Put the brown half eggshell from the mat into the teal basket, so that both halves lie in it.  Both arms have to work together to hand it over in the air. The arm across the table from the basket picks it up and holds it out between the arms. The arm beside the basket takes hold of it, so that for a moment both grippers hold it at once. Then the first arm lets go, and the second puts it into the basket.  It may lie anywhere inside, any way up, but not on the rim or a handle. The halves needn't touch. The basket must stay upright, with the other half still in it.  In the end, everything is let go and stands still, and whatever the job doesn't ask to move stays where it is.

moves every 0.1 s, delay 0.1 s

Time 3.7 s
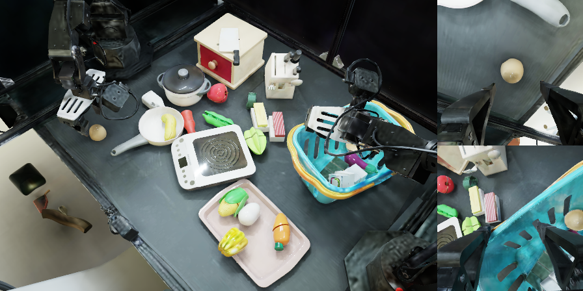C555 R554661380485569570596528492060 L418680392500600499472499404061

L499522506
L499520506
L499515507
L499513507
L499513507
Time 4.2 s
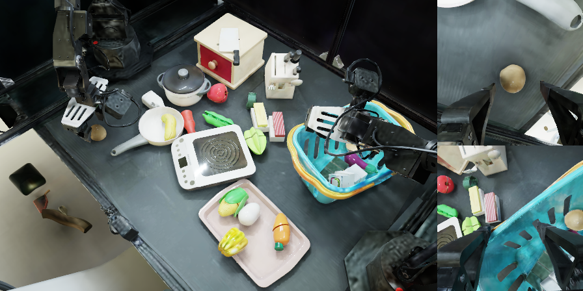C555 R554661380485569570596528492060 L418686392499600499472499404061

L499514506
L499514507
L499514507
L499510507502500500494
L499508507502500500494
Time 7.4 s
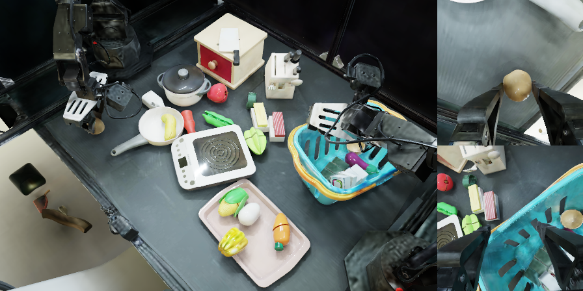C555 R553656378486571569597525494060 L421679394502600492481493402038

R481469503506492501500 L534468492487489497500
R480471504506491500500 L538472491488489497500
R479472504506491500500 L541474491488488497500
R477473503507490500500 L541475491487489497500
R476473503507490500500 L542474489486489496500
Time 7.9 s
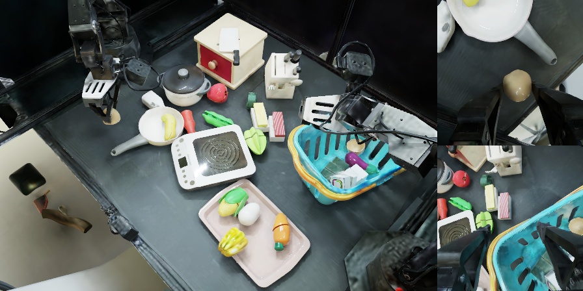C555 R547650378479569569597523506060 L435670392508597479496479402038

R475473503507490500500 L542475490487490496500
R475473502507490500500 L542475491487490496500
R476474502506489500500 L542474490487490496500
R476474502506489500500 L542472488486490496500
R476475503506490500500 L542470487486490496500
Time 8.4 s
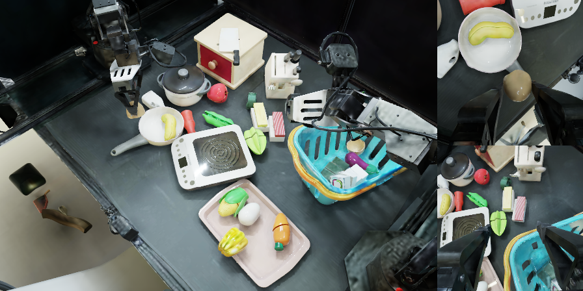C555 R538644377471566570596519523060 L451663391516593467510465407038

R475475502506490500500 L543467487485490496500
R475474502506490500500 L543467487485489495500
R476474502506490500500 L543465488486489495500
R476473502506490500500 L542464488486490495500
R476474501506490500500 L542463489486490495500
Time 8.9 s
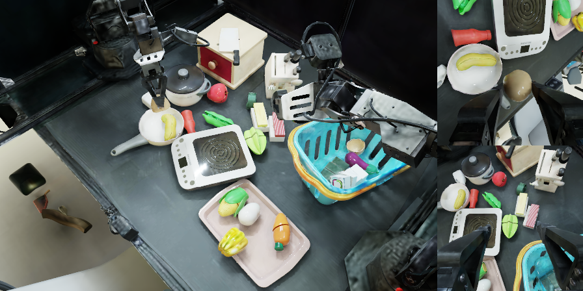C555 R530638377462563568591513538060 L468654388526586456523450417038

R476473501506490501500 L542463489486489494500
R476473501506490501500 L542462490486489494500
R476473501506490501500 L541462490486489494500
R476473501505490501500 L542463491487489495500
R476473501505490501500 L542463490487489495500
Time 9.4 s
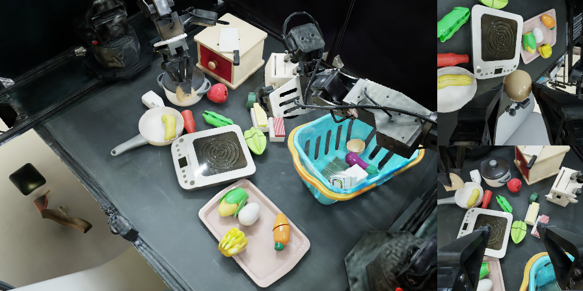C555 R521632376454561565585508553060 L483643386538576447533435431038

R477473501505491501500 L540464491487490495500
R483477500504494502500 L530471493490493496500
R485479500504494502500 L527473495490493496500
R486479501505493502500 L525474494490492496500
R486479501505493502500 L525474495490492495500
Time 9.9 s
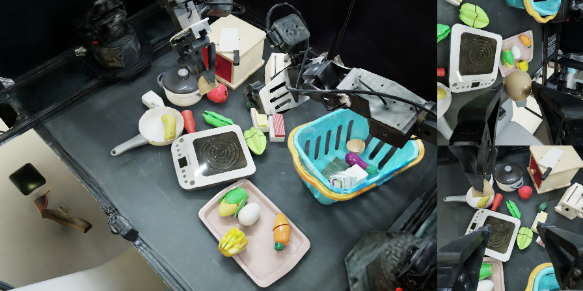C555 R515628376449560561578503562060 L494636384547568443539427444038

R487479501504495502500 L522475496492494495500
R489480501504496502500 L520478497493495495500
R491482501503497502500 L515480497495496496500
R492484501503497503500 L514482498495496496500
R492483501503496503500 L513481498494496495500
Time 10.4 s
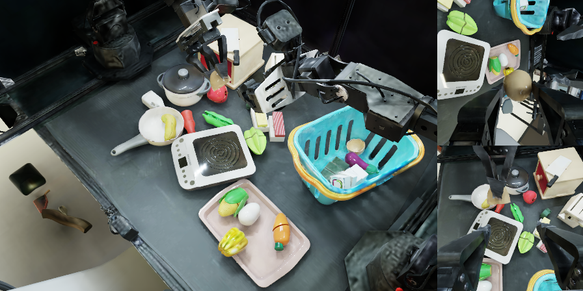C555 R512626375445559559574501567060 L499632383553563442542422453038

R493483502504496503500 L514480497494496495500
R493482503504497503500 L514481498494495495500
R494482503504497503500 L514482498494495495500
R495482503503498503500 L512483498495497495500
R496483504503499503500 L508485498497499496500
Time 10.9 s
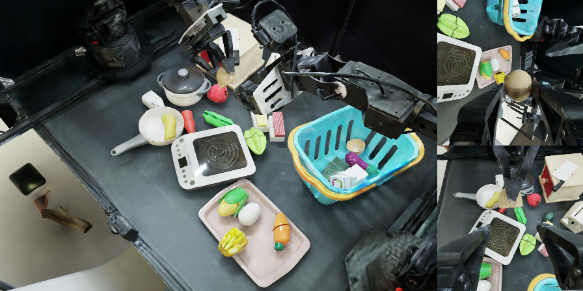C555 R510625374442559557570499572060 L502630383558558442542419460038

R498484504502500503500 L506487499498500497500
R499485504502501503500 L506487499498500497500
R499485504502501503500 L506487500498500497500
R499485504503501503500 L507487500498499497500
R499489503502501503500 L505489500498499497500
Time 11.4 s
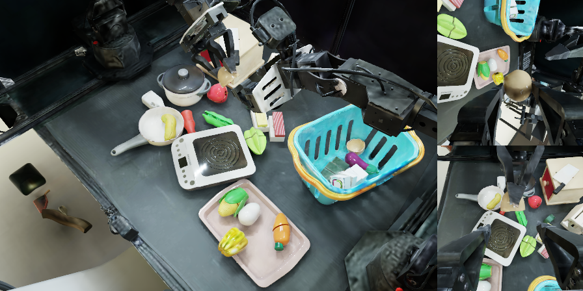C555 R509624375442558557569499572060 L503629383558557442542418461038

R500492502 L503492499
R500494501 L501496499
R501495500 L500497500
R500497499
hold
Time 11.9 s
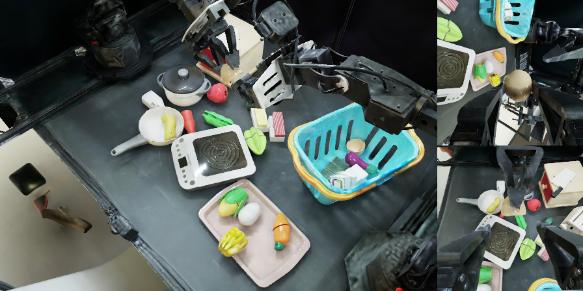C555 R509622376441556558570500571060 L504627382559556442540417462038

hold
hold
hold
hold
hold
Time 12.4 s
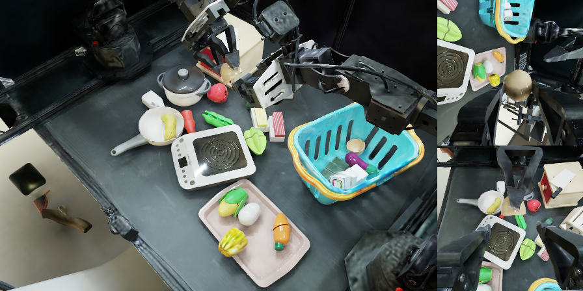C555 R509622376441556558570500571060 L504627382559555442540417462038

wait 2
R494505507
R490509513
R491510512
R492511512
R492511512
R492511512
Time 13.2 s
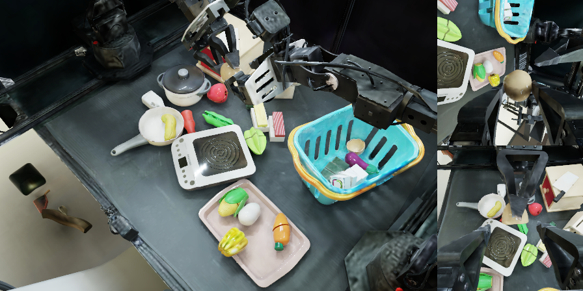C555 R505624379440555558570500571060 L504627382559555442540417462038

R494510510
R495508509
R496508508
R496508508
R496508508
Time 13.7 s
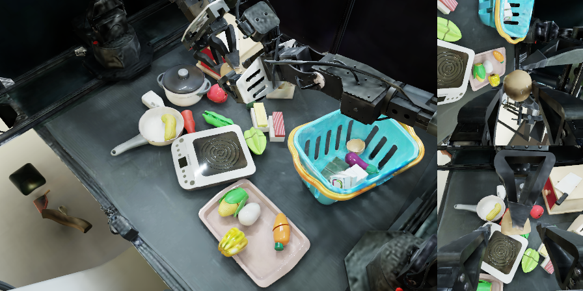C555 R502626382440555558570500571060 L504627382559555442540417462038

R497508507
R499505505500500499494
R500504504500500499494
R501504503500500499488
R501504502500500499488
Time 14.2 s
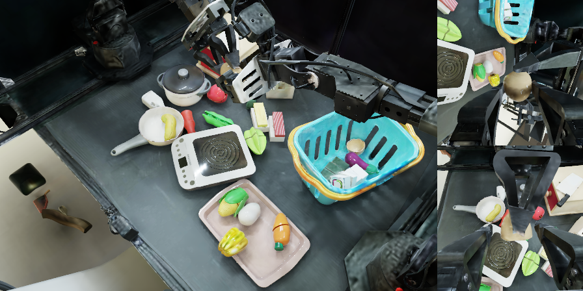C555 R501627383440555558570500572049 L504627382559555442540417462038

R501504502499500499488
R501504502499500499488
R501503501499500499488
R500503499500500499488
R499502499500500499488
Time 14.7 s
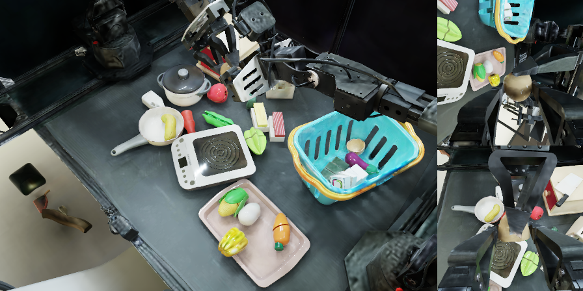C555 R502628384441555558570500571038 L504627382560555442540417462038

R499502499500500499494
R500502500500500499494
R500501500500500500494
R500501500500500500504
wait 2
L500500499500500500523
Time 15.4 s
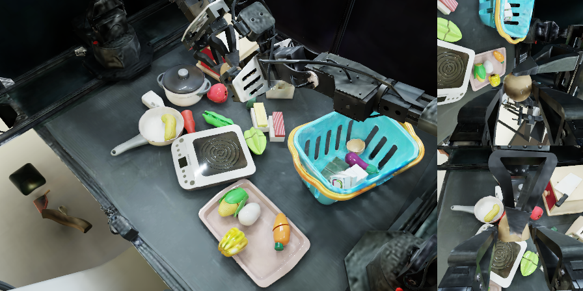C555 R502628384441556559570500571038 L504627383559555442540417462041

L500500499500500500523
L500500500500500500515
hold
hold
hold
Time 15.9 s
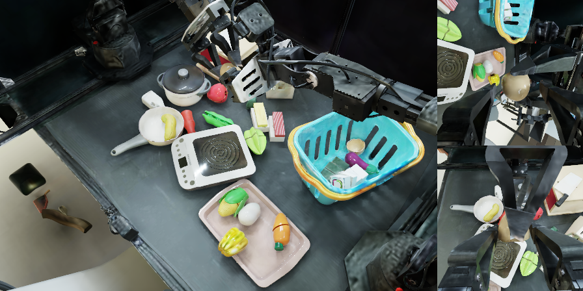C555 R502628384441556559570499571038 L504627382560555442540417462059

hold
R507500494498500499500 L494493507
R512500490497501498500 L488486513
R524499485495502497500 L481479519
R533499483494504495500 L478477523
R528499487495504496500 L483485518
R531500489494504496500 L485490514
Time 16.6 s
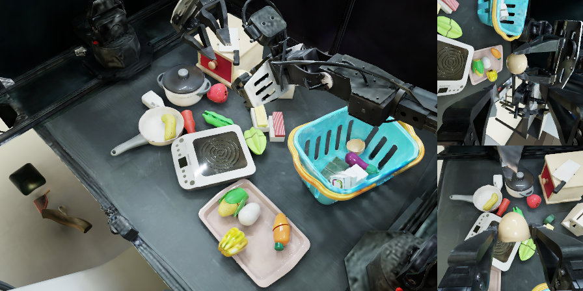C555 R510628379445562556572500569038 L497617389560554441540416463059

R536502489493504495500 L486492513
R541502490493504494500 L487490513
R542503491492505495500 L489492511
R542506491492505495500 L491493508
R541507491492505495500 L493493506
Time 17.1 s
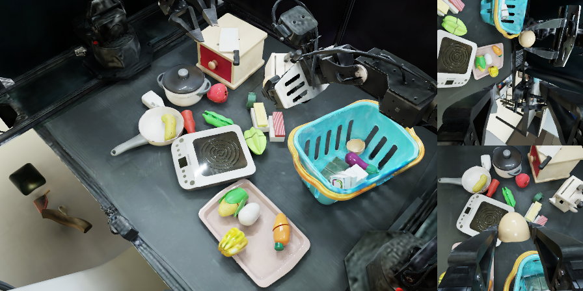C555 R528629374454572552577502564038 L492612395560555442540416463059

R541508491492504494500 L496496502
R541510492491504494500
R540511493491504494500
R539515494491505495500
R538519493491505495500
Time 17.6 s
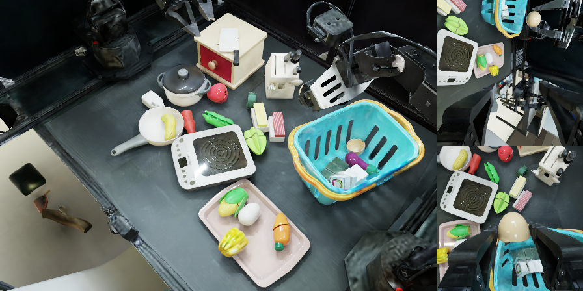C555 R545633372464581546580502559038 L491610395560555442540416463059

R536520494491504495500
R533525495491504495500 L501502499
R530531495491504494500 L501502499
R527533495491504495500 L500502499
R521538496490504495500
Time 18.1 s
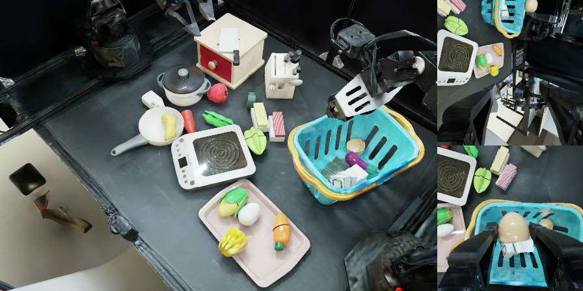C555 R557642370472587540583501555038 L491611395560555442540417462059

R517542497490505494500
R513542498491504494500
R509543498492503495500
R507545498493503496500
R505544498494503497500
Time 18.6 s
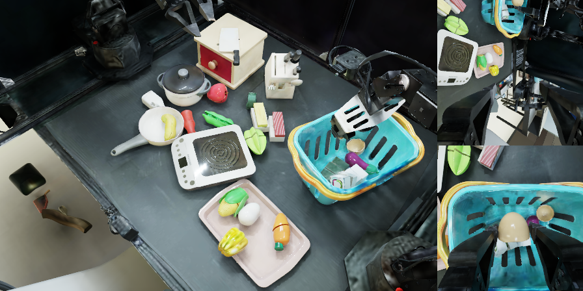C555 R563658370481593532586500550038 L491611395560555442540417462059

R503540498496502498500
R502535498497501499500
R501529498
R500524497
R500517498
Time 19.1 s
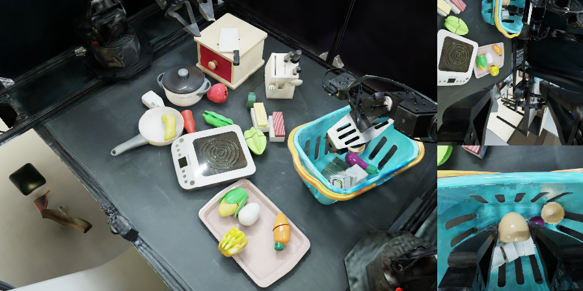C555 R564671370483594530588500548038 L491611395560555442540417462059

R500514498
R500514497
R500514496
R500513497
R500513497
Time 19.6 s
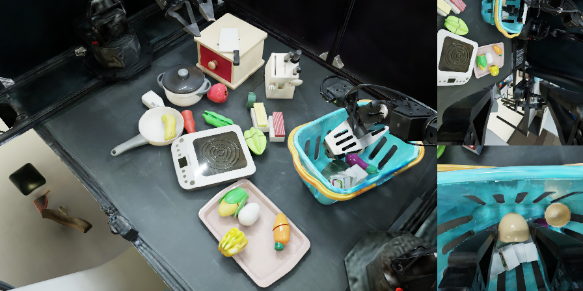C555 R564676370483594530588500548038 L491611395560555442540417462059

R500513497
R500512497
R500508497
R500506496
R500505497
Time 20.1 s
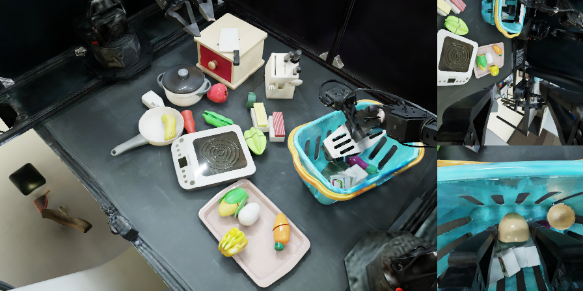C555 R564678370483594530588500548038 L491611395560555442540417462059

R500505497
R500504496
R500504496
R500503497
R500502498
R500501499
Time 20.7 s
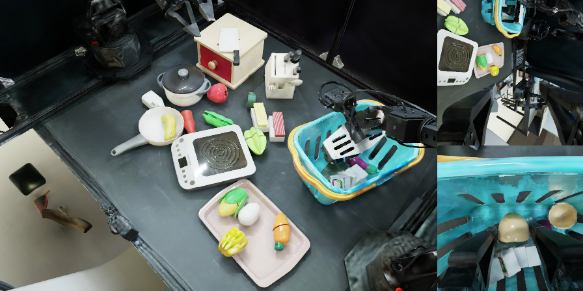C555 R564679369483594529587500548038 L491611395560555442540417462059

R500501499
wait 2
R500501499499500500514
R500500500500500500514
R500499501500500500510
R500499502
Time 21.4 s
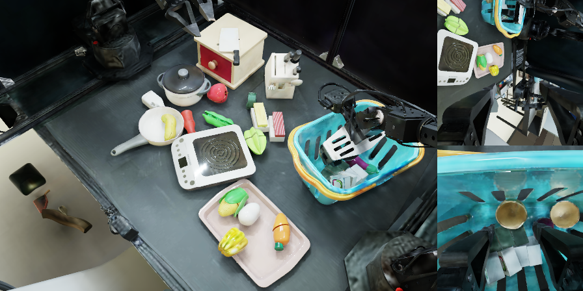C555 R564680369484595528587501549051 L491611395560555442540417462059

hold
hold
hold
R500486501
R500473500
R501456501502500500505
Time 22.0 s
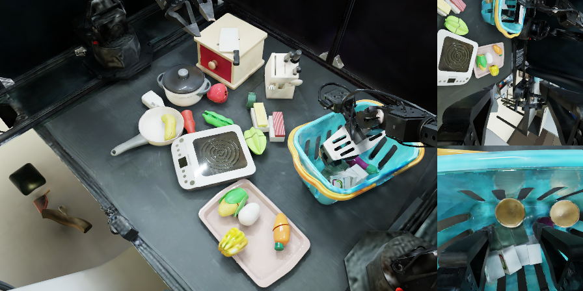C555 R564677368484595526587501549051 L491611395560555442540417462059

R503446501502500500505
R505442500501501500506
R507441500
R509450499
R509458498
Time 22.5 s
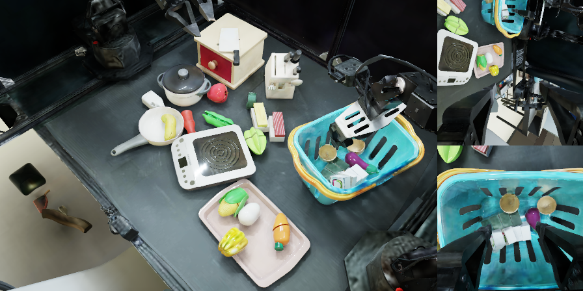C555 R565655367484595527587501550058 L491611395560555442540417462059

R506473500
R503485501
R502492502
R502494503
R502494503
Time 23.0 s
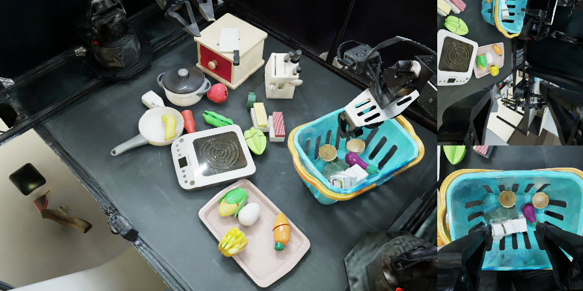C555 R567650367484595527587501549058 L491611395560555442540417462059

R502494503
R502496502
R501497501
hold
hold
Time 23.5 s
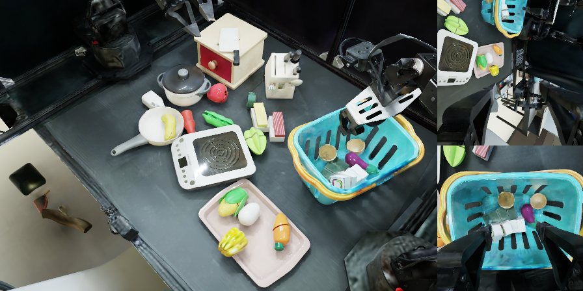C555 R567649367484595528587500549058 L491611395560555442540417462059

hold
hold
hold
hold
hold
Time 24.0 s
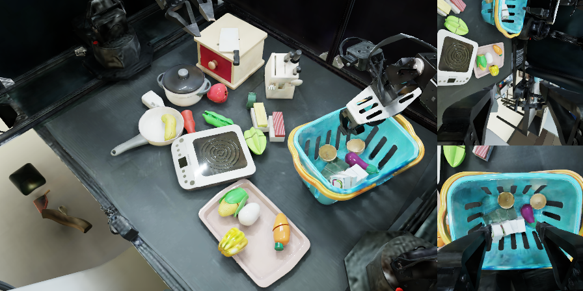C555 R567648367484595528587500549058 L491611395560555442540417462059

hold
hold
hold
hold
hold
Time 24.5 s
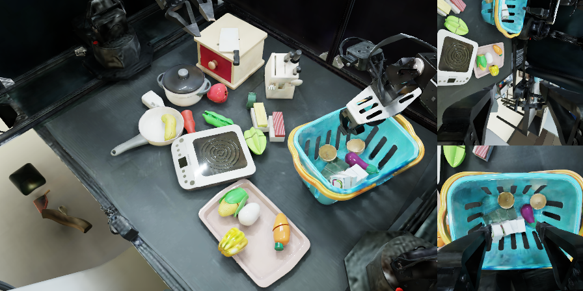C555 R567648367484595528587500549058 L491611395560555442540417462059

hold
hold
hold
hold
hold
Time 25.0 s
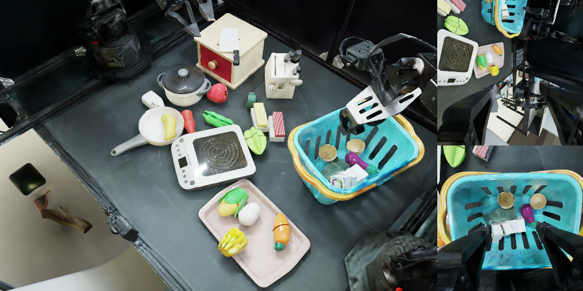C555 R567648367484595528587500549058 L491611395560555442540417462059

done
